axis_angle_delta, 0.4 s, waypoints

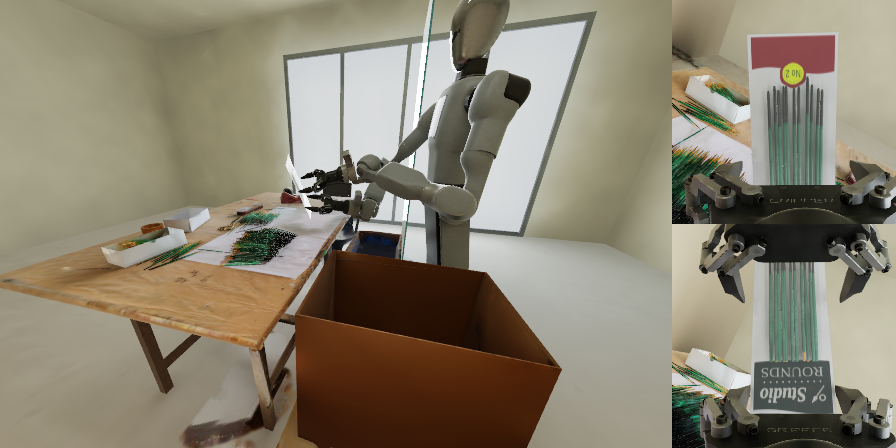R 630 38 142, 97 16 16, 8 -91 41, 80. L 651 77 225, 97 -3 -24, 7 -90 42, 101. Camera 455 953 362, 4 -94 -34, -100 -5 0

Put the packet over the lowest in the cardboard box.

right position: 0.0 0.0 0.0; rotation: 0.44 0.14 -0.89 0.1; gripper: 6.6
left position: 0.5 0.0 -0.1; rotation: -0.80 -0.47 0.37 0.7; gripper: 6.5
